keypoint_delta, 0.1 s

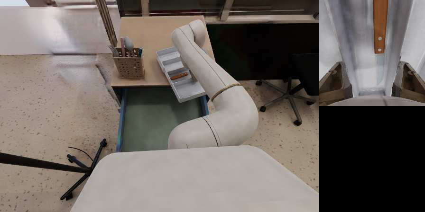R 172 624 523, 22 96 16, -33 -8 94, 90. Camera 1454, 0 89 46, 100 0 0

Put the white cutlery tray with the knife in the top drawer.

R505490463485497545507501466
